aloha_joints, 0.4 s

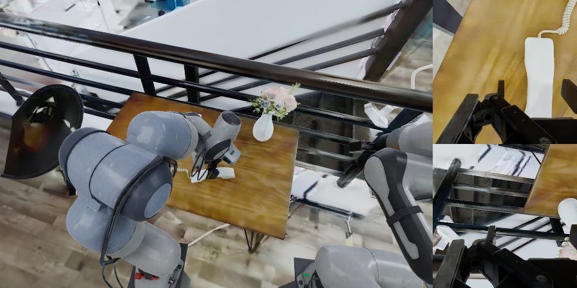R joints -1 -64 -8 -160 -4 125 -5, 345 -355 399, 47 2 -88, -1 100 1, 88. L joints -20 -4 -6 -149 15 133 35, 362 173 122, -7 26 -96, 95 31 1, 70. Camera -140 74 1064, 56 6 -82, 12 -99 0
[-0.351, -0.074, -0.105, -2.594, 0.256, 2.327, 0.604, 0.79, -0.017, -1.112, -0.137, -2.789, -0.066, 2.178, -0.096, 1.00]

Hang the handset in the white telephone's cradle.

[-0.315, 0.146, -0.087, -2.525, 0.327, 2.478, 0.638, 0.79, -0.017, -1.112, -0.137, -2.789, -0.066, 2.178, -0.096, 1.00]
